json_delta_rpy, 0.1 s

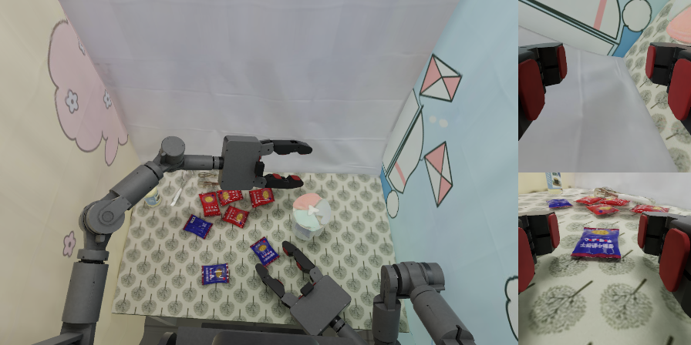R 374 -24 45, 70 68 -20, 69 -72 0, 106. L 651 -104 238, 22 -92 -32, -53 16 -83, 106. Camera 37 11 1261, 49 3 -87, 6 -100 0

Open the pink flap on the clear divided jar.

{"left": {"position": {"x": 1.8, "y": -0.1, "z": 0.9}, "rotation": {"roll": 0.8, "pitch": -0.5, "yaw": 0.0}}}
